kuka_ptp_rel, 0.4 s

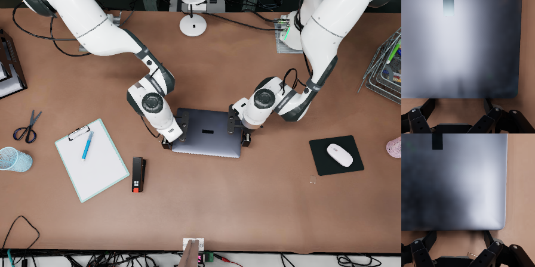R joints 30 43 9 -99 -7 144 -43, 526 -106 0, 1 7 -100, 99 -11 0, 88. L joints -9 36 -19 -116 21 150 51, 514 223 0, 1 -3 -100, -100 9 -2, 89. Camera 858 28 1039, -31 0 -95, -1 100 0

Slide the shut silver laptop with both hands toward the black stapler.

R: PTP_REL {A1 -0.69, A2 -0.31, A3 0.33, A4 -0.72, A5 0.08, A6 0.69, A7 -1.05}
R: GRIP(88.6)
L: PTP_REL {A1 -0.81, A2 0.47, A3 0.34, A4 1.05, A5 -0.14, A6 -0.43, A7 -0.76}
L: GRIP(88.6)
